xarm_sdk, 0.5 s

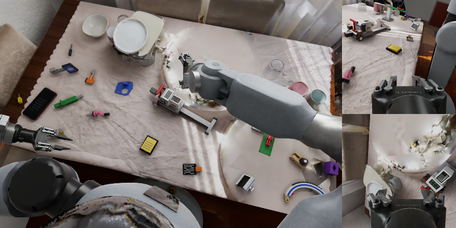R 522 169 264, 39 48 -78, -70 -40 -60, 81. L 83 443 133, 31 -80 -51, -86 -47 22, 36. Camera 100 -12 1011, 31 16 -94, 46 -89 0
right.set_servo_cartesian([521.8, 169.0, 263.9, -142.7, 10.4, -52.4])
right.set_gripper_position(675)
left.set_servo_cartesian([82.9, 442.9, 132.5, 156.9, -56.3, -41.8])
left.set_gripper_position(304)

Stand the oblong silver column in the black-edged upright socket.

right.set_servo_cartesian([521.6, 169.0, 263.8, -142.6, 10.5, -52.4])
right.set_gripper_position(673)
left.set_servo_cartesian([59.3, 503.0, 133.8, 167.6, -44.1, -51.6])
left.set_gripper_position(411)
